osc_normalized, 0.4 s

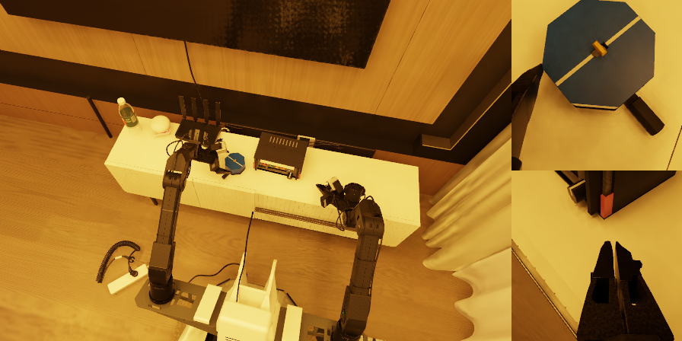R 487 -164 89, 60 71 -38, 76 -65 -1, 0. L 525 251 67, 32 -71 -63, -92 -40 -2, 100. Camera -202 -51 1320, 49 12 -86, 24 -97 1

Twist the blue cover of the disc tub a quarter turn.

[0.000, 0.000, 0.000, 0.000, 0.000, 0.000, 1.00, 0.044, 0.041, -0.030, -0.027, 0.009, -0.079, -1.00]
